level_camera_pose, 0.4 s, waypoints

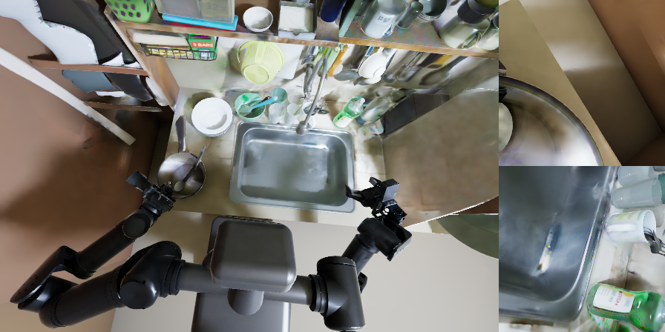R 476 799 148, -20 59 78, 96 -3 27, 107. L -354 846 99, -28 93 22, 61 -1 79, 10. Camera 925, 2 97 25, 100 -2 0
R619700287480559578596497527107 L412711275472593522561499579010

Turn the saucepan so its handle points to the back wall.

L413712274472594521558500581000
